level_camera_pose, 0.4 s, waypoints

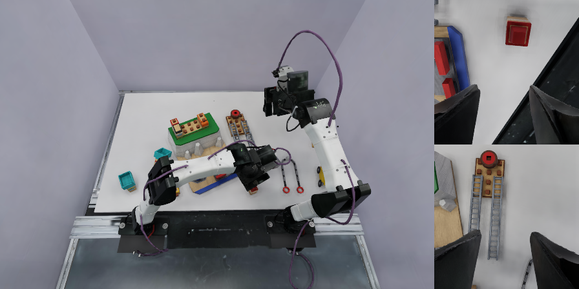R 218 625 543, -21 61 77, 96 0 27, 52. L 128 825 324, 31 94 16, 46 0 -89, 56. Camera 950, 1 86 51, 100 -1 0
R554656386479561577596500527052 L532706331531594516546500411056

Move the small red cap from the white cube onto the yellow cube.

R555655386479559578597500526052 L537708330533593514539500408055
